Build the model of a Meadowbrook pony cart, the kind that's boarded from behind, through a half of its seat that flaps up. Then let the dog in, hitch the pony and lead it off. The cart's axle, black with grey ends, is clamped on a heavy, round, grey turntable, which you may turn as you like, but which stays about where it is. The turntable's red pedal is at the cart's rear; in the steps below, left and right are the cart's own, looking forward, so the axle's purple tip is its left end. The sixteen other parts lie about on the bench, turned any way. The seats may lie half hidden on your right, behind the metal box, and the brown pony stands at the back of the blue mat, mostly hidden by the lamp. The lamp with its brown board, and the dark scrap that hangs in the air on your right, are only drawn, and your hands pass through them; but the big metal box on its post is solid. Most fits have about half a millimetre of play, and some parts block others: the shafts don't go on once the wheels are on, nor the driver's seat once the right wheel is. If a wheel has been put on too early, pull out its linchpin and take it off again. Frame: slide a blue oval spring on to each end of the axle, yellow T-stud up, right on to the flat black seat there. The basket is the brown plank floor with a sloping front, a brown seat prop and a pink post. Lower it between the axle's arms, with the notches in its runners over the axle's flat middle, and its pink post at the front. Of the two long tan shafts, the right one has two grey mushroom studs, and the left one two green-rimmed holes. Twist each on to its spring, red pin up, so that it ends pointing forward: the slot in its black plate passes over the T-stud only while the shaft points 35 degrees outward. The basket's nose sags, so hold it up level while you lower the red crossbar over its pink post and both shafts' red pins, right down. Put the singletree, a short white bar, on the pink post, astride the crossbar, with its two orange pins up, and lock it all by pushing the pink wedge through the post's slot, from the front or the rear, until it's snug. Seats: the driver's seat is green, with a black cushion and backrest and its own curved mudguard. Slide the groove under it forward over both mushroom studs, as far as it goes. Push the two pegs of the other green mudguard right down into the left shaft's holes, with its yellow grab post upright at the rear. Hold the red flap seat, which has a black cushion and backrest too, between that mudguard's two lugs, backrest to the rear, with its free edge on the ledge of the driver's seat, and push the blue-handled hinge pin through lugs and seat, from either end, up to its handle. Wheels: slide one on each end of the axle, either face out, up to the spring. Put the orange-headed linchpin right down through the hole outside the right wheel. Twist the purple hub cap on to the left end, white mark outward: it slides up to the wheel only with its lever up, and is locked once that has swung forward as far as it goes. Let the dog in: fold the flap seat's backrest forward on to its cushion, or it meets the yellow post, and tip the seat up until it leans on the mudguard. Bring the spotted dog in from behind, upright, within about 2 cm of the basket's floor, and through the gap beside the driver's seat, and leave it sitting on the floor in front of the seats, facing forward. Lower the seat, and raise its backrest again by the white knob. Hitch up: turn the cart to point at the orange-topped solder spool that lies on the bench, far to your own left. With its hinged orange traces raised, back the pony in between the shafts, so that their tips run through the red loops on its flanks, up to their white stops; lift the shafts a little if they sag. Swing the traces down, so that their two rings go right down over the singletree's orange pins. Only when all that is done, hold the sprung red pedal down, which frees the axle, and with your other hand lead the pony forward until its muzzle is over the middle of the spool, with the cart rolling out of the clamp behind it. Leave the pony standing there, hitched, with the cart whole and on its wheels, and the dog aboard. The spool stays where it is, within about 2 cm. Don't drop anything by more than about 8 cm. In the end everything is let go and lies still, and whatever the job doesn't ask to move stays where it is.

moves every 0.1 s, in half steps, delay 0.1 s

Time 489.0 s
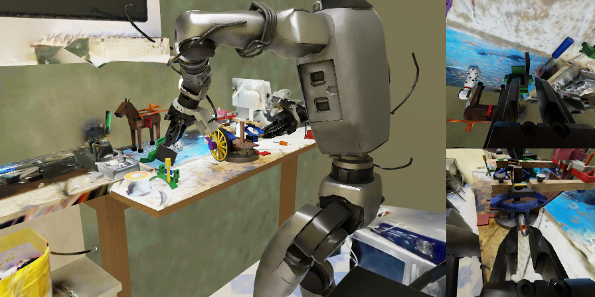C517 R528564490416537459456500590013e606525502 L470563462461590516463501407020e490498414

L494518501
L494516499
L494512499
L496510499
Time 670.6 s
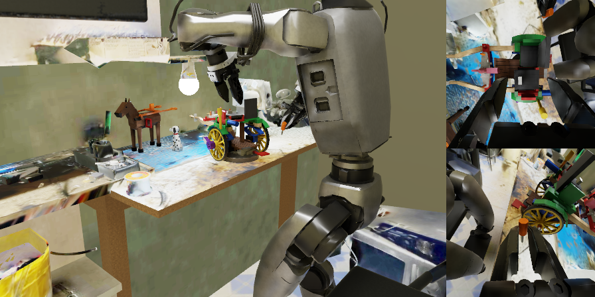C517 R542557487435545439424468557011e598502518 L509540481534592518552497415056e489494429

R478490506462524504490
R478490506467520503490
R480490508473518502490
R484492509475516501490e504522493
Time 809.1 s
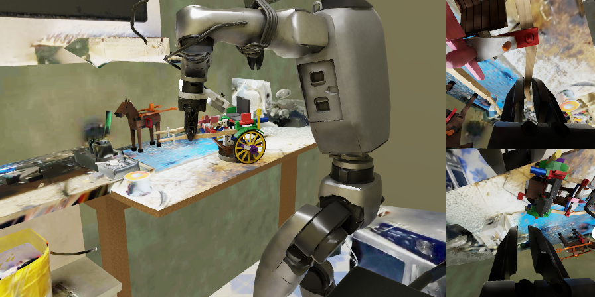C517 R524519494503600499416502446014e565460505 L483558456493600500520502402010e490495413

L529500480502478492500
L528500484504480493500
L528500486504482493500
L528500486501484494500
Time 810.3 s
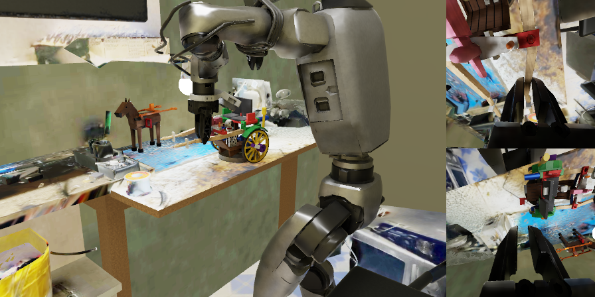C517 R524519494503600499416502446014e565460505 L490558449498600502548503412010e492494408

L517500496501494496500
L517500496
L518500494501496496500
L518502494501496496500
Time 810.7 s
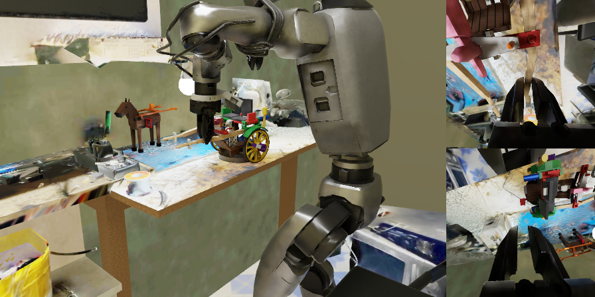C517 R524519494503600499416502446014e565460505 L491558449498600502551503414010e492494408

L518502494501496496500
L515500495499496496500
L518500494499496494500
L518500494501496496500
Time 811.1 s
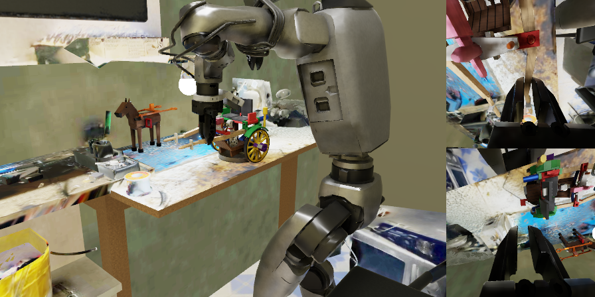C517 R524519494503600499416502446014e565460505 L493558448498600502554503416010e492494407

L517500496501496496500
L518500494501496496500
L517502496499496496500
L515502495
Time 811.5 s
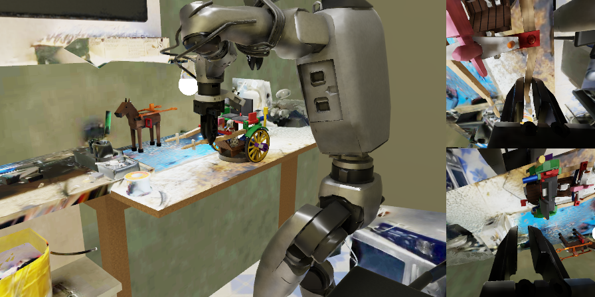C517 R524519494503600499416502446014e565460505 L494558447499600503557503418010e492494407

L513502497
L511500496
L511500496
L511502496
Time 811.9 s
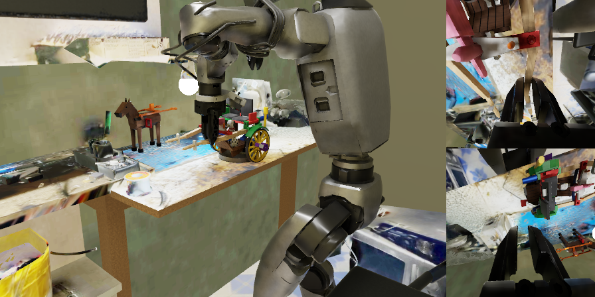C517 R524519494503600499416502446014e565460505 L494558447499600503558503419010e492494407

L511502496
L511502498
L511500498
L511500498
L511500498
L511502498
L511500498
L509500498
L509502498
L507502497
L507502497
L507500497
L507500497
L507500497
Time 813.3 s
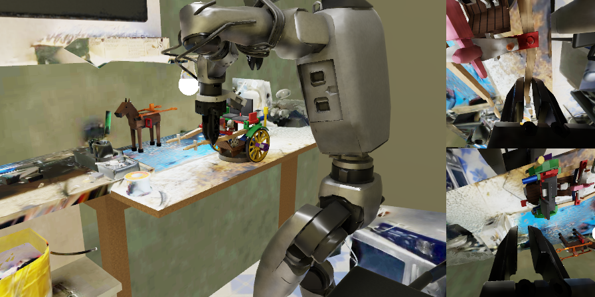C517 R524519494503600499416502446014e565460505 L495558447499600503558502418010e492494407

L507502497
L506502499
L504500499
L504500499
L504500499
L504500499
L504500499
L504500499
L504502499
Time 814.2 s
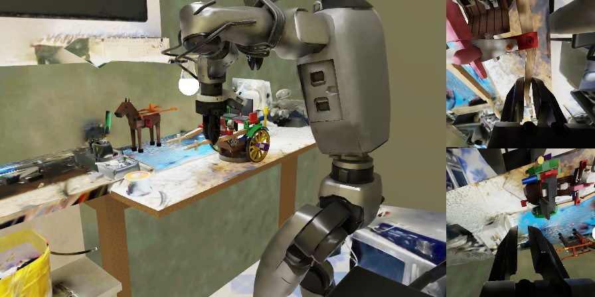C517 R524519494503600499416502446014e565460505 L495558447500600502557502418010e493494407

hold
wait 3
L498500502
L495500503500504498500
L493500505
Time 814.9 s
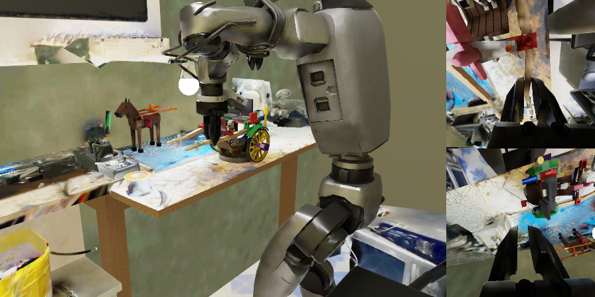C517 R524519494503600499416502446014e565460505 L496558447501600502557502418010e493494407

L491500504502506500500
L489500504502506502500
L489498504
L491498502
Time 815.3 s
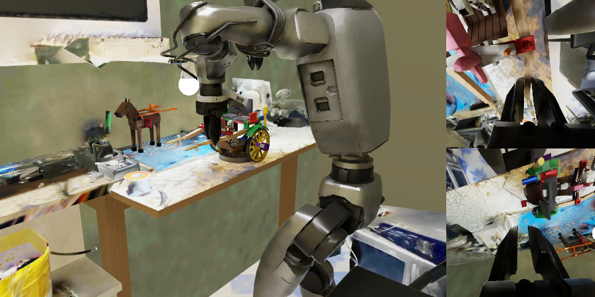C517 R524519494503600499416502446014e565460505 L496558447503600503554501416010e493494406

L491498502
L491498502
L491498502
L491498502
L491498502
L493498503
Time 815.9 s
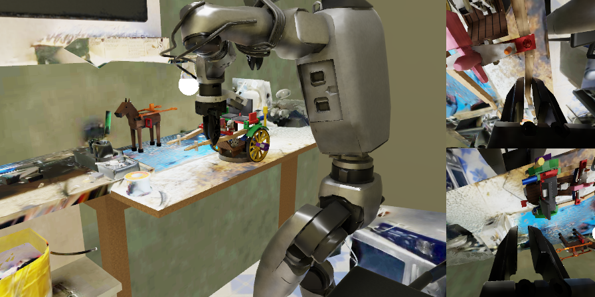C517 R524519494503600499416502446014e565460505 L495558448502600502553501415010e493494406

L493498503
L494498501
L496498501
L496498501
L495498503
L493500503
L493500503
L495498503
L497498503
L497498503
L495498503500500502509
L495498503500500502509
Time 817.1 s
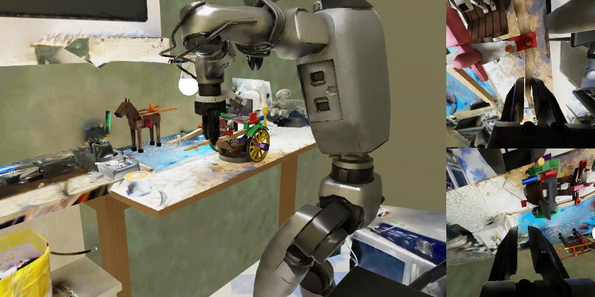C517 R524519494503600499416502446014e565460505 L495558447502600502554501416012e493494406

L495498503502500502506
L496500501
L496500501
L496500501
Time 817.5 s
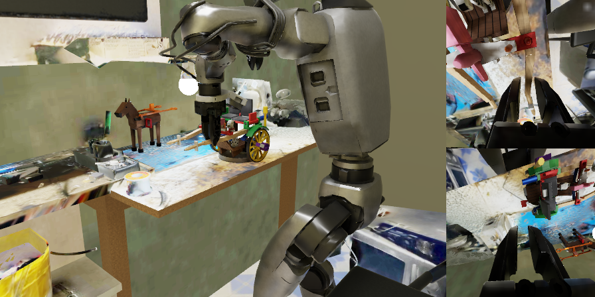C517 R524519494503600499416502446014e565460505 L495558447502600502554501416019e493494406

L496488501
L495476503
L495466503502498500500
L499464506
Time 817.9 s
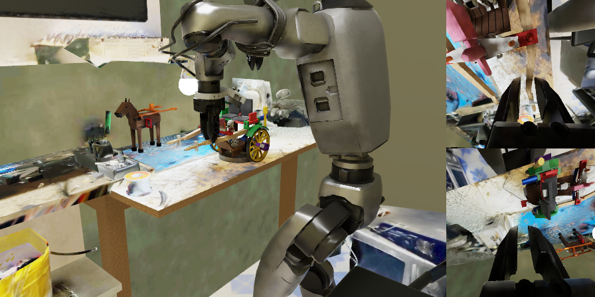C517 R524519494503600499416502446014e565460505 L494556447501600502554501416019e493493406

L499466504
L497470512507492497481
L492472517511486494481
L491470521514482493492
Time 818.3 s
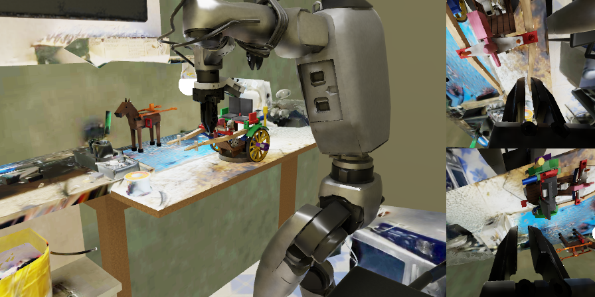C517 R524519494503600499416502446014e565460505 L494550448503600505557502418000e494491405

L489472520511484494500
L489476524514480493500
L484478527516476491500
L483478529518476492500
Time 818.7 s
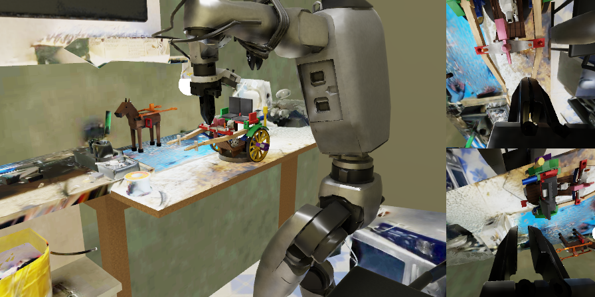C517 R524519494503600499416502446014e565460505 L493547451507599511564504424000e494490404

L481480531518474492500
L481482533521472490500
L483484531518474492500
L485488532519474490500
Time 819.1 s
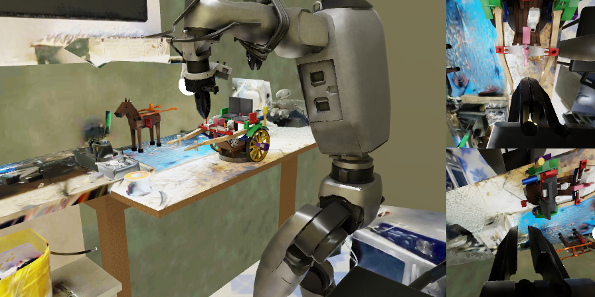C517 R524519494503600499416502446014e565460505 L491544456511597523577507436000e494490404

L483490533519472490500
L483492529516476491500
L483492529518476492500
L481492533521474490500
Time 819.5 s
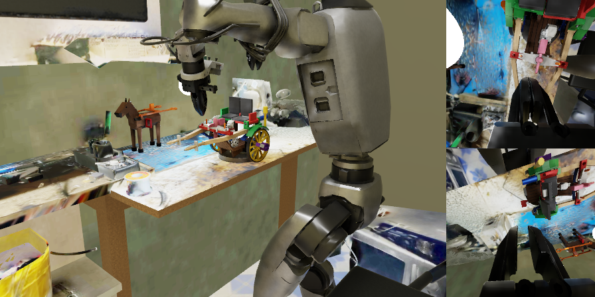C517 R524519494503600499416502446014e565460505 L489544460512594532584507447000e494491405

L483492529519476490500
L483492533519476490500
L482492535521474490500
L485492532518476492500
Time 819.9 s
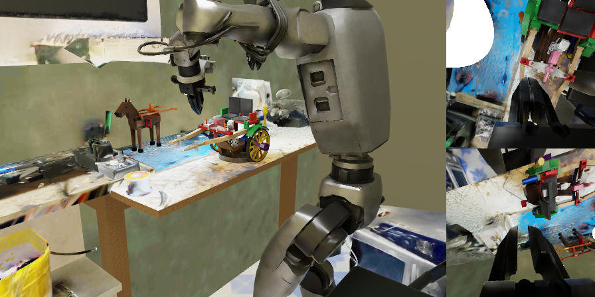C517 R524519494503600499416502446014e565460505 L487544465513589543592505462000e494492405

L483490531518474492500
L482488535521474490500
L483490531518476492500
L483488531520476492500
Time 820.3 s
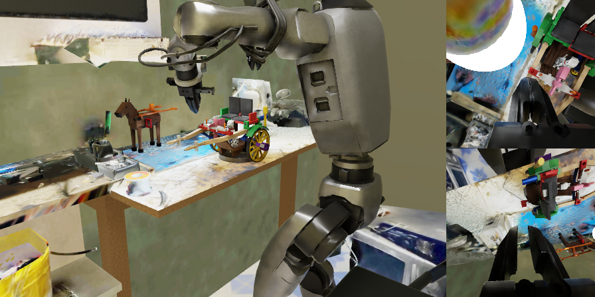C517 R524519494503600499416502446014e565460505 L485544469511585552597503474000e493493406

L480488535521474490500
L483488531519476490500
L481486533521476490500
L480488535523472491500
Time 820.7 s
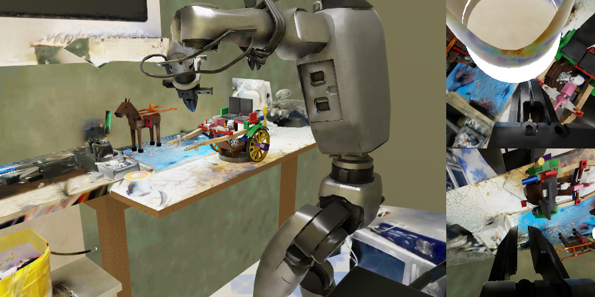C517 R524519494503600499416502446014e565460505 L482544473508579561599498490000e493494406

L483488531520476492500
L483486533520476492500
L478484534521472490500
L481486531520476492500
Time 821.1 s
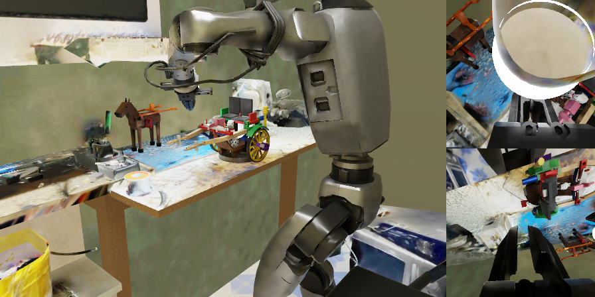C517 R524519494503600499416502446014e565460505 L481544477504573568600493502000e492496407

L479484532520474492500
L478484534523472491500
L481484531520476492500
L479484530520474492500
